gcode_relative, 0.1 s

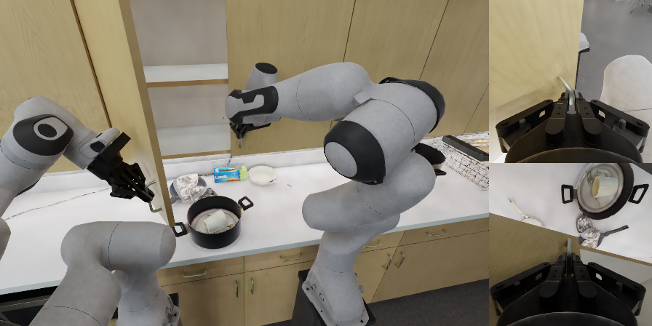R 461 -77 445, 46 16 -87, -32 95 0, 8. L 131 248 446, -14 -62 -77, -97 24 -2, 8. Camera -451 86 889, 83 -16 -53, -19 -98 0

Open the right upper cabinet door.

T1 G91 G1 X0.0 Y0.0 Z0.0 A0.0 B0.0 C0.0 S0.4
T2 G91 G1 X-0.3 Y1.2 Z0.0 A0.0 B0.0 C-0.2 S0.0
